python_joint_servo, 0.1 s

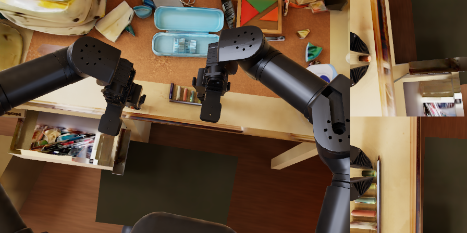R joints 83 -167 -64 -62 6 -40 61, 490 -41 18, 0 0 -100, 2 100 0, 13. L joints 82 136 68 -92 -27 -45 -56, 441 181 17, 9 -2 -100, 15 99 -1, 16. Camera 147 14 950, 28 4 -96, 13 -99 0
right.servo_j([1.452, -2.909, -1.114, -1.088, 0.106, -0.696, 1.068])
right.gripper.move(0.013)
left.servo_j([1.427, 2.375, 1.195, -1.606, -0.478, -0.787, -0.977])
left.gripper.move(0.016)

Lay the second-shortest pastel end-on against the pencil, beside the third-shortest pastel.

right.servo_j([1.451, -2.909, -1.115, -1.091, 0.106, -0.695, 1.068])
right.gripper.move(0.024)
left.gripper.move(0.004)
